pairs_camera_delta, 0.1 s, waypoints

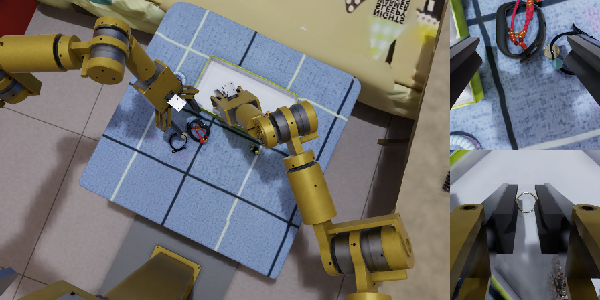R -9 -161 1042, -23 -34 91, 93 -36 10, 13. L -101 -80 1011, 28 36 89, -63 77 -12, 65. Camera 1057, 0 -15 -99

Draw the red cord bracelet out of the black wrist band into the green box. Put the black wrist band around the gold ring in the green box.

R: position x=-13 y=+60 z=-34 rotation rx=-6.1 ry=-6.3 rz=+19.9 grip=+8 | L: position x=+14 y=+16 z=+28 rotation rx=+0.2 ry=-0.2 rz=+0.1 grip=-1
